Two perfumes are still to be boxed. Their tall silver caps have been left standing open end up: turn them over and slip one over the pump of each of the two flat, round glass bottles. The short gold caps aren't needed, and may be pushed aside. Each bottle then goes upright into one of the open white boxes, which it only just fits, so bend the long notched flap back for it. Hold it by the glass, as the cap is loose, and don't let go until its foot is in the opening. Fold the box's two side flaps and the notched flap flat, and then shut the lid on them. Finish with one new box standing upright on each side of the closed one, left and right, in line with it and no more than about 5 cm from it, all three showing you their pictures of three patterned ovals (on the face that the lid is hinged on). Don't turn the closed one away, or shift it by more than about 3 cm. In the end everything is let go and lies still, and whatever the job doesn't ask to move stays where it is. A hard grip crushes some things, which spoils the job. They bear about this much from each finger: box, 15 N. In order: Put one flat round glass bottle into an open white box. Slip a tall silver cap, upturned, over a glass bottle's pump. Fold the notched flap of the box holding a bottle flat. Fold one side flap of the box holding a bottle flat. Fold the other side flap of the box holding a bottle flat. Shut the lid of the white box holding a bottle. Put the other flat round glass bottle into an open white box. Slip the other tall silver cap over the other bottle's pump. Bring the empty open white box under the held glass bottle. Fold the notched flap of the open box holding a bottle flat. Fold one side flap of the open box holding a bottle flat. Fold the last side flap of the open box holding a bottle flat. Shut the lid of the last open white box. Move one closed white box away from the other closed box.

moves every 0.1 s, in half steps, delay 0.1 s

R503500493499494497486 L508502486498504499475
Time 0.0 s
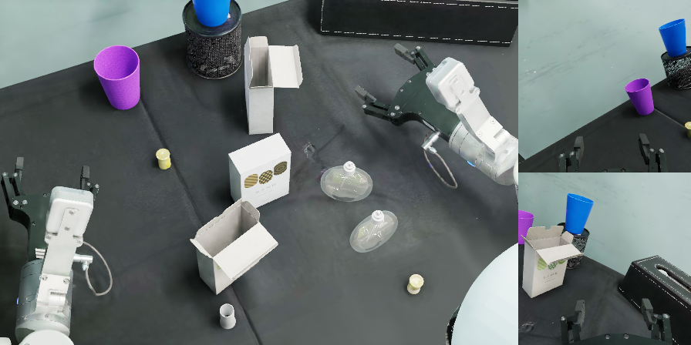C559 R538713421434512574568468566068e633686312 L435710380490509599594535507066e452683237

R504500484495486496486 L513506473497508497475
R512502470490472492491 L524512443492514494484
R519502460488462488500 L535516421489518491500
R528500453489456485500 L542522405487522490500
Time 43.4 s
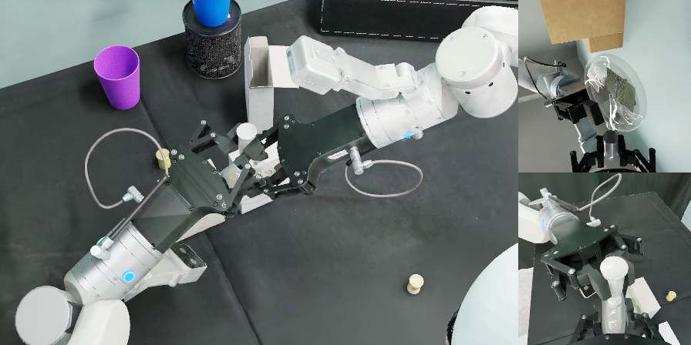C559 R494687363414550487485500599028e628649348 L496668364571466562434500575016e440672247

hold
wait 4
L497506501
L497510501
L500512500
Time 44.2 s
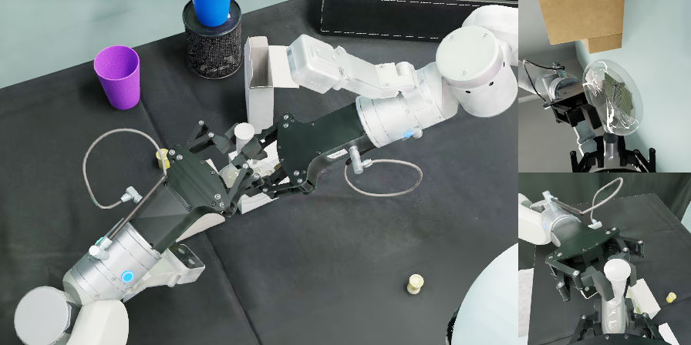C559 R494686363414549486484500599028e628649348 L495669364571466562434500575016e441672247

L503514499
L503516499
L505516498
L505516498
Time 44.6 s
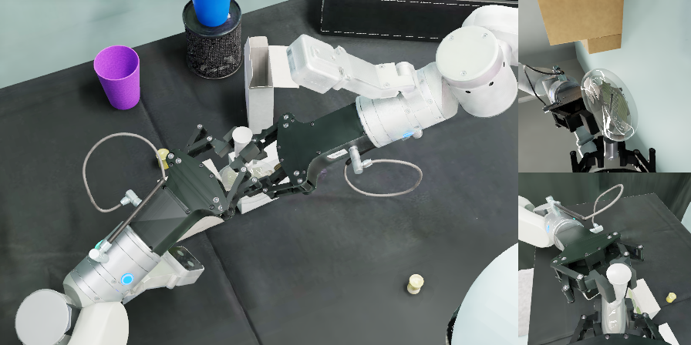C559 R494686363414549486484500599028e628649348 L495672364570466562434500575016e442673248

L503516497
L503516497
L503514497
L503510499
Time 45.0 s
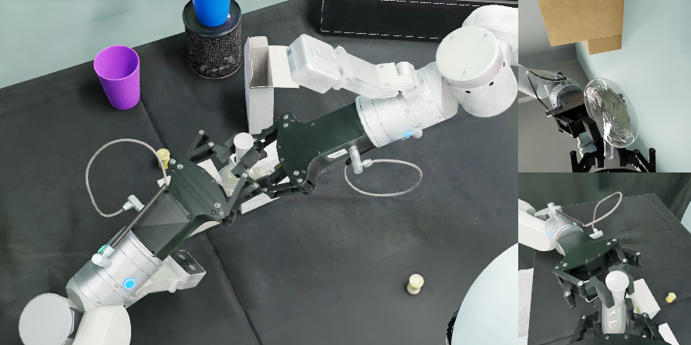C559 R494686363414549487485500599028e628649348 L495674364571466562434500575016e442674248

L503506499
L501504498
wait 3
L503502499500502500517
L503500499500502500517
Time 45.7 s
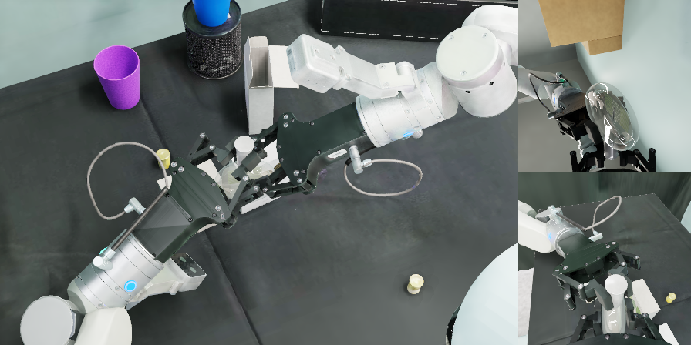C559 R494686363414549486485500599028e628649348 L496675364571466562434500575018e443674249

L502498501500500500514
hold
hold
hold
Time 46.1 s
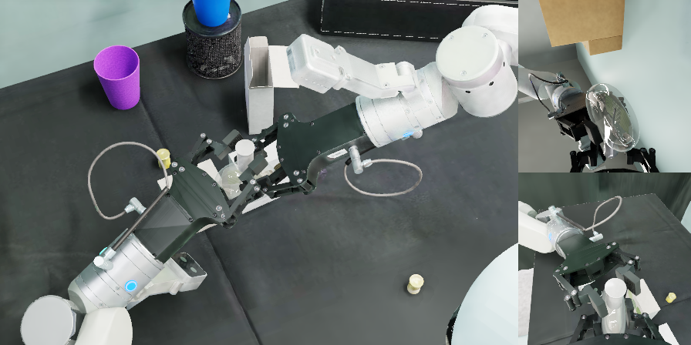C559 R494686363414549486485500599028e628649348 L496675364571466562434500575032e442674248

hold
L490502492
L481502483
R504500502 L466502473493500495500
R506500500 L455500466485498489500
R528500501500494500490 L460496471466498477500
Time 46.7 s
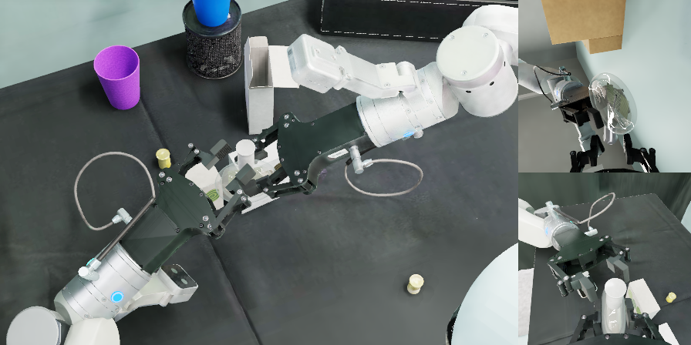C559 R495686363414549486485500599028e629648348 L490675359570466564435507575032e440671243

R550502499500490500490 L469490476449500466500
R582506506502490501490 L478484480439500460500
R604506504500486500490 L479482483434500455500
R617510505500484500490 L490486494437498452521
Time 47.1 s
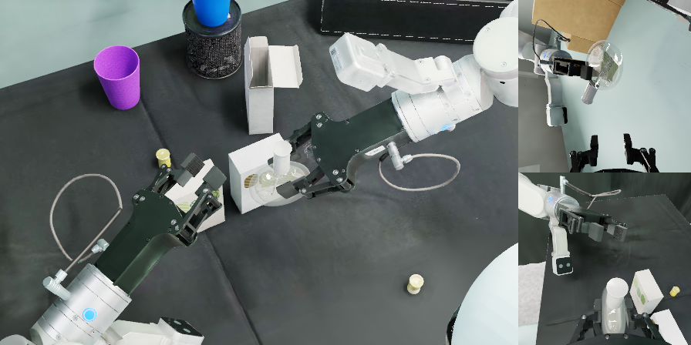C559 R510686362415548477474500597028e638645344 L484672356560477577445557560032e435663233

R617512505500484500490 L497492507440494451521
R612514507499488497490 L510502528444488447514
R605512509499488497490 L517508544449482444500
R576508505500492500490 L525512554451478441500
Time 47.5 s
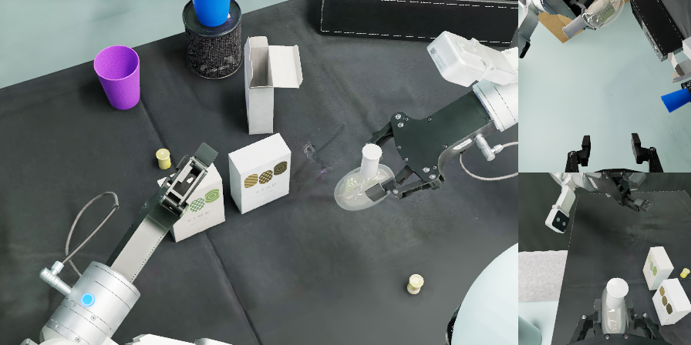C559 R532686361419548466461500592028e648641338 L484673362545492589472593522053e434661231

R551508508501496498490 L528512559452478439500
R526508500 L529510562454478440500
R509506504 L527508565454476440500
R502504501 L527506565454476438500
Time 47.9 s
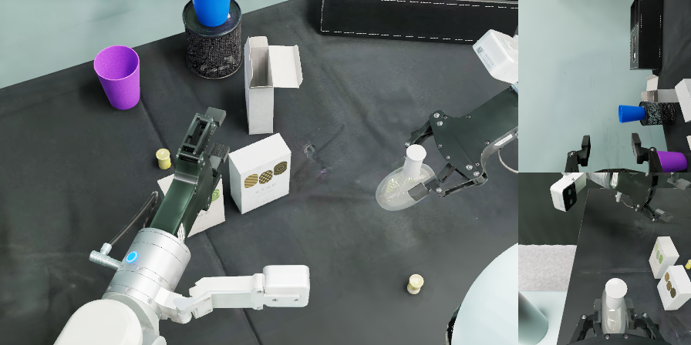C559 R538687362420548465460500592028e651640335 L488679375529512595515597483053e441671239

L527506565454476438500
L522518561458470439500
L520526560462464441500
L525548556466456441500
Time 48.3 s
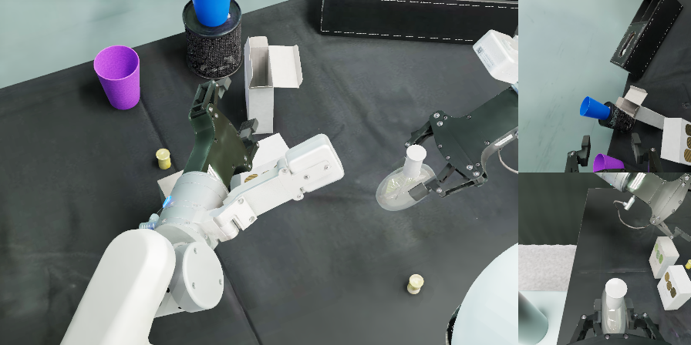C559 R538687362420548465460500592028e651640335 L493686388514535593566567465053e458684256

L522558552470450442500
L527572546468448441500
L525574545467446443500
L527576546469448444500
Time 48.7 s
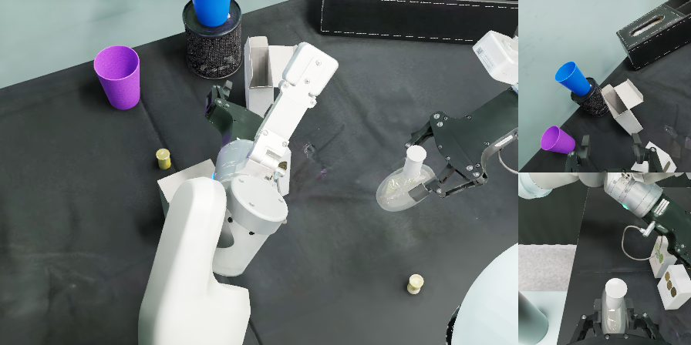C559 R538688362420548465460500592028e651640335 L496700398496553585595528487053e482690270

L527578546469450444500
L521576543476464458500e536470565
L508566544484476476500
L497550533491488490500
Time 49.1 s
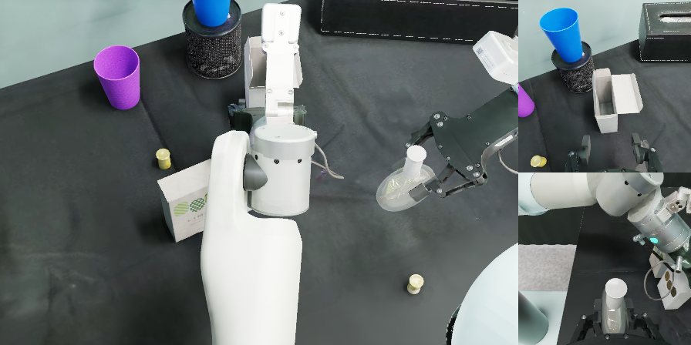C559 R538688362420548465460500592028e651640335 L499714406494566575600501508053e494687280

L497534523
L500516511e480492511
L502508501e482496506
L493500501
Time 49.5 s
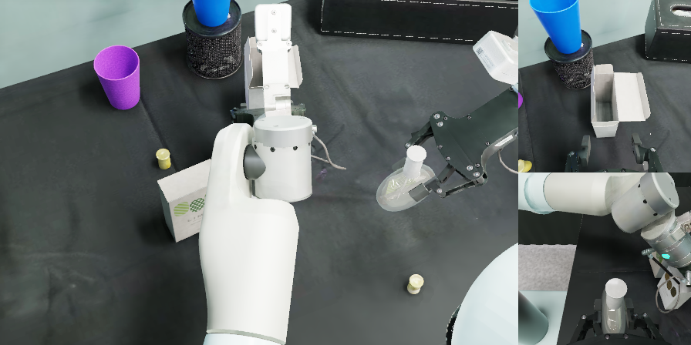C559 R538688362420548465460500592028e651640335 L499718409494567574600500508053e492685284

hold
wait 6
L499506508500498500495
L496514514500498500495
L496526526500500500494
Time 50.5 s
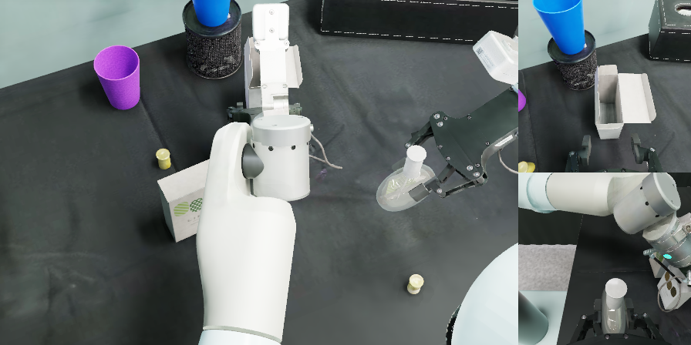C559 R538688362420548465460500592028e651640335 L498719410493567574600500510049e490684285

L495534537e473472534
L498532536e472468536
L487524531
L494514519
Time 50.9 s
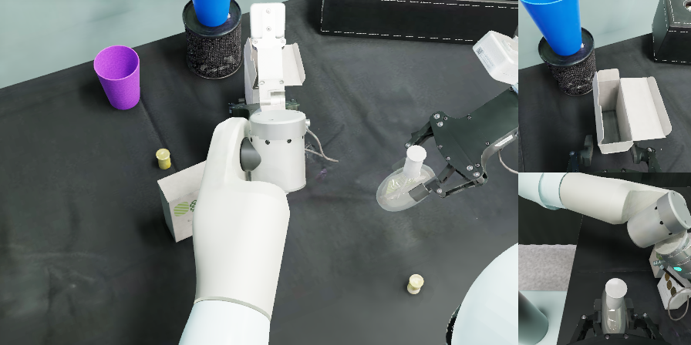C559 R538688362420548465460500592028e651640335 L497726417493567574600500510046e488680290

L503506508
L507500503501502498495
L506500502501502498495e490494504
L504498502500500500494e490494504
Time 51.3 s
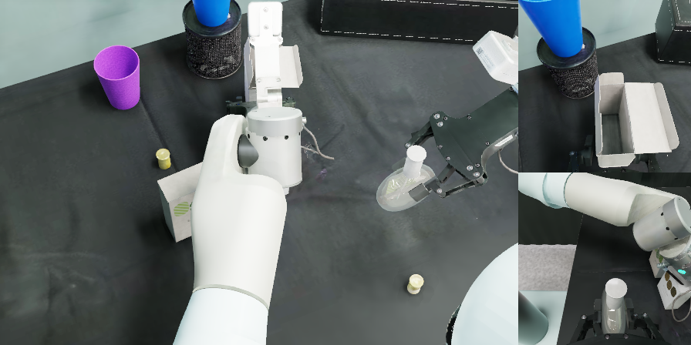C559 R538688362420548465460500592028e651640335 L498727418494567574600499509042e487678292

L496498500499500502494
L500500500500500500494
L503500499500500500494
L503500499500500500494
